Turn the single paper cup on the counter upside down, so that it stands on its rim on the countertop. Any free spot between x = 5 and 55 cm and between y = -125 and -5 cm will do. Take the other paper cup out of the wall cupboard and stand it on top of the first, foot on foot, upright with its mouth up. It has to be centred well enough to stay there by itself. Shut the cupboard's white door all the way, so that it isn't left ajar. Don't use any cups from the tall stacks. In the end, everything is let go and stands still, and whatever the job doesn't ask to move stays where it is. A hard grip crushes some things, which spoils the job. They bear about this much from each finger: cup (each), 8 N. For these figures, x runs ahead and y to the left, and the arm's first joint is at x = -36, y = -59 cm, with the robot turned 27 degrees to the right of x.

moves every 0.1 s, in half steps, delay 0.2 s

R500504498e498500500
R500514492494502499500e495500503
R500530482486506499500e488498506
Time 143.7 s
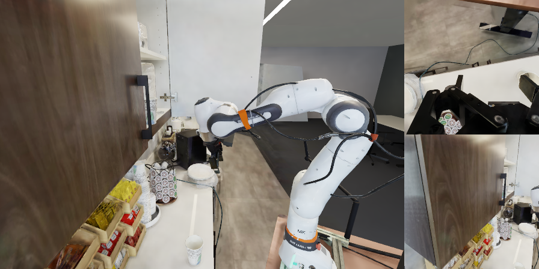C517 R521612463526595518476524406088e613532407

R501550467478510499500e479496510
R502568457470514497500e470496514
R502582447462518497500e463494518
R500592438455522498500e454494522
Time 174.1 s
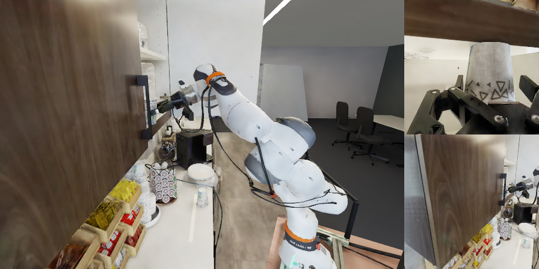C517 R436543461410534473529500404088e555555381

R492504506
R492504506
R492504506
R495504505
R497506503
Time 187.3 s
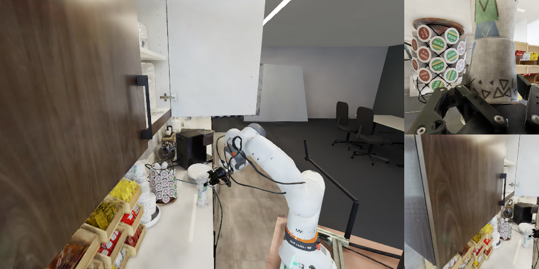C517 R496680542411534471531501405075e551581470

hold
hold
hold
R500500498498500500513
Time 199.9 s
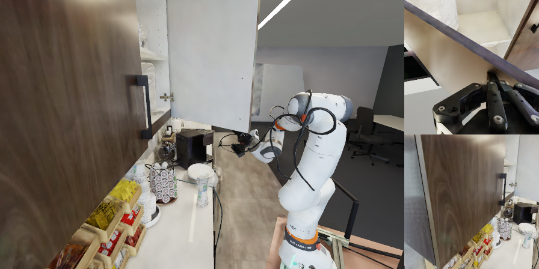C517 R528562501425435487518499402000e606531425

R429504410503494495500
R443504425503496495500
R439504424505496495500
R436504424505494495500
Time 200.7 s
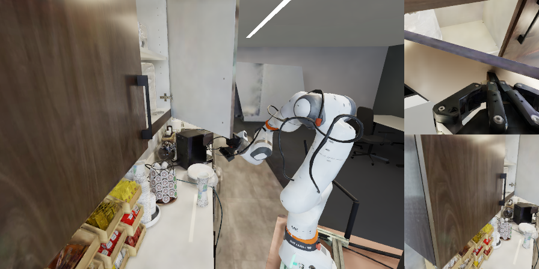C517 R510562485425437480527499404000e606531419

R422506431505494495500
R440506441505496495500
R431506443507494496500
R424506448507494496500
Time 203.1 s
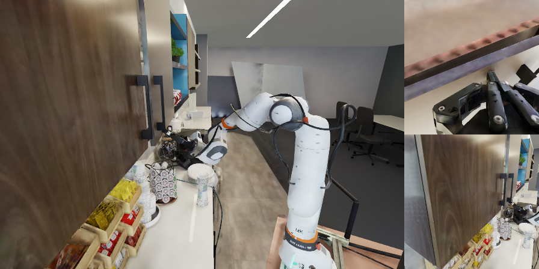C517 R452563463428442463546500411000e582535431

R470504489503496497500
R470504487
R476504486
R480506487
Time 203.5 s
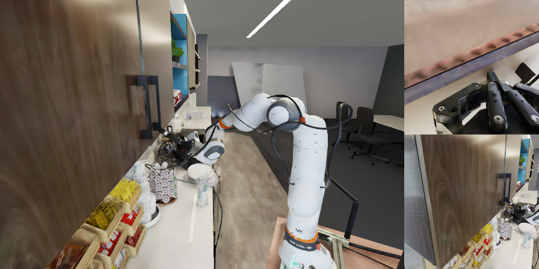C517 R449563463428442462546500411000e580536433

R480506487
R481506485
R481506485
R480506487
R480506487
R480506487
R511508488
R541510491
R561512494
R590512492503496497540
R606508487502496499540
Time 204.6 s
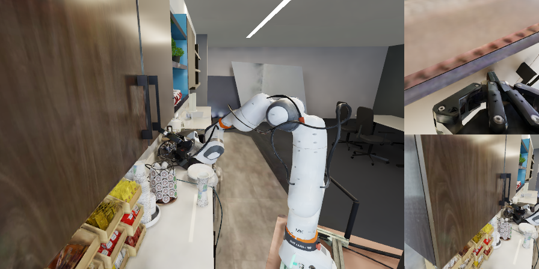C517 R450563465428442463546500411000e580536433

R609506482502496499540
R588502475502496499540
R577502470502496499540
R569500469502494499540
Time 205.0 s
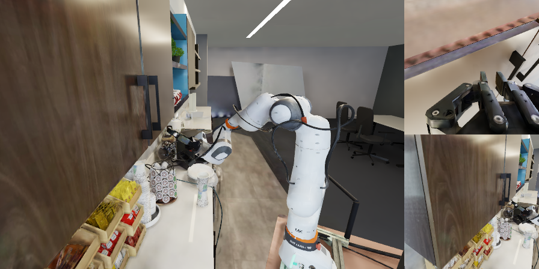C517 R460565468427442463546500411026e584535432

R564502470502494499540
R560502473502494499540
R553502473502494499531
R548502472502494499522
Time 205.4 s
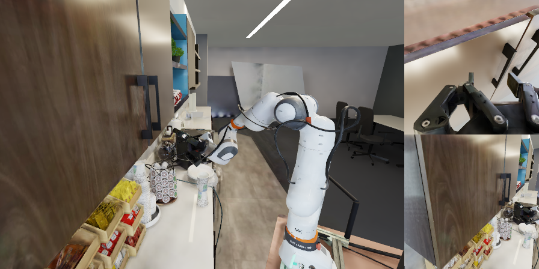C517 R467565468427442463546499411061e588533430

R546502472502494499513
R544500471502494499500
R543500473504496499500
R541500473504496499500
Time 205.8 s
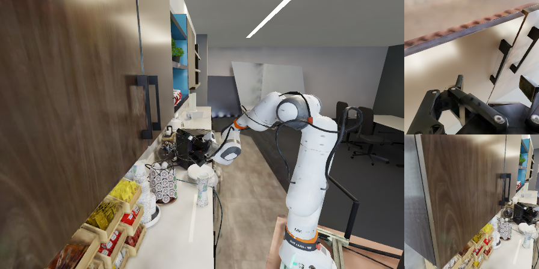C517 R471565468427442463546499411088e590533429

R535500471504496499500
R530500470502494499500
R525500471502494499500
R523500470502494499500
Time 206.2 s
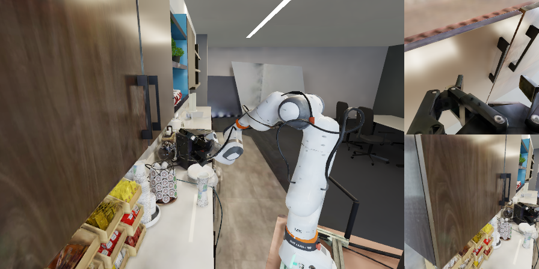C517 R473565468427442463545499411088e592532428

R523500472504494499500
R523500472504494499500
R519500478
R514498485
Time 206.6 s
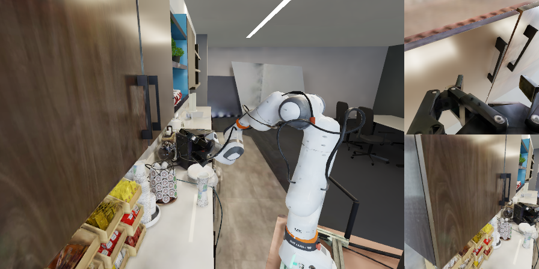C517 R474566467427443462547499412088e592532428

R507500489
R499500494
R497502497
R496502501
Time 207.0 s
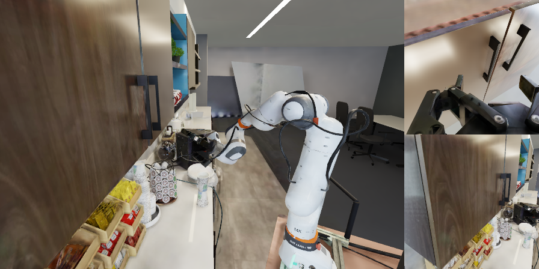C517 R477565465428443460548500412088e594532426

R495502503
R497502505
R497502503
R495502503
R495502503
R495502503
R495502503
R495502503
R495502503
R495502503
R495502503
R495500503
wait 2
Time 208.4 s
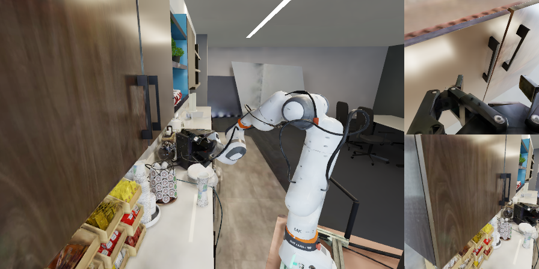C517 R477566464428444460548500412088e594532426

hold
hold
hold
hold
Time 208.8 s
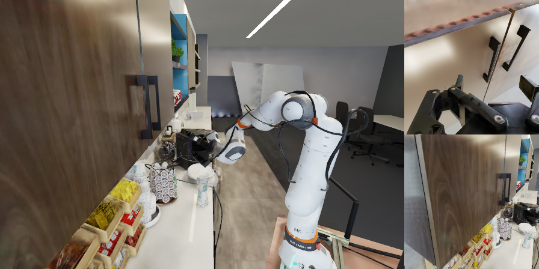C517 R476565465428444460548500412088e594532427

hold
hold
hold
hold
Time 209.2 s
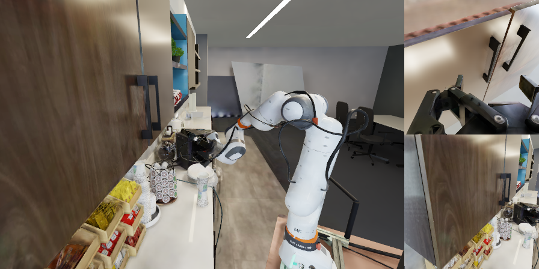C517 R476565465428444460548501412088e594532427

hold
hold
hold
hold
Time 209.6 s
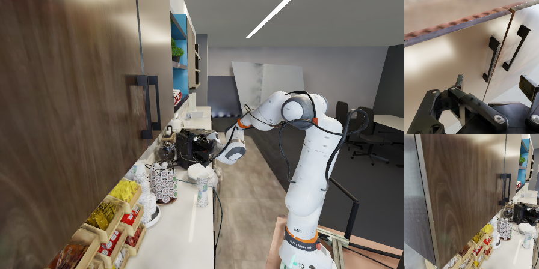C517 R476565465428444460548501412088e594532427

hold
hold
